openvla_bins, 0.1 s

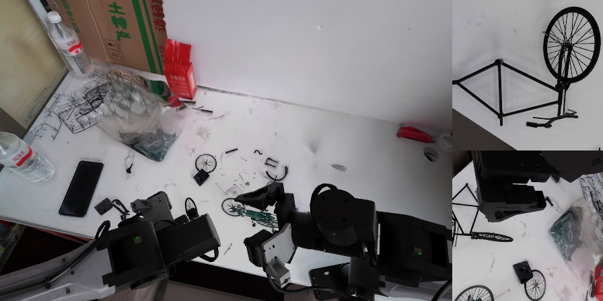R 38 134 475, -84 2 54, -20 -94 -27, 93. L -112 187 571, -2 11 99, 88 -47 7, 94. Camera 712, 5 -48 -88

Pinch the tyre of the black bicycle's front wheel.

done
